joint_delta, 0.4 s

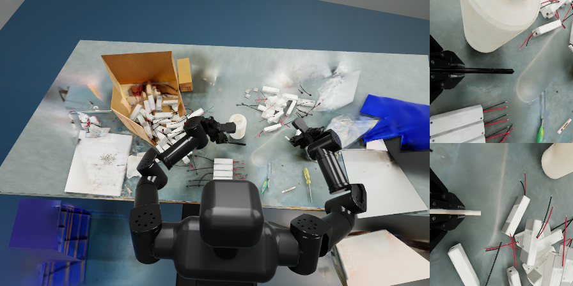R joints -33 -50 41 -78 -12 44 53, 521 -380 58, 27 30 -91, 75 -66 0, 7. L joints -47 19 -63 -74 -4 33 -66, 498 -3 65, -4 -49 -87, -100 9 0, 10. Camera 37 37 1213, 36 1 -93, 5 -100 1

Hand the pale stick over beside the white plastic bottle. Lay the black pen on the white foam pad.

R527503485398479590454493 L609609599244535722583490
